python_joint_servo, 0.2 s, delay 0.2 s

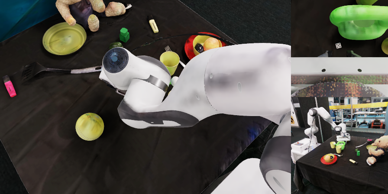R joints -3 13 8 -126 -27 143 -45, 569 20 60, 12 -26 -96, -90 -44 0, 36. Camera 244 245 761, 35 -30 -89, -64 -77 1
arm.servo_j([-0.059, 0.221, 0.138, -2.197, -0.476, 2.489, -0.786])
arm.gripper.move(0.036)

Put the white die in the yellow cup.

arm.servo_j([-0.048, 0.236, 0.124, -2.183, -0.519, 2.491, -0.754])
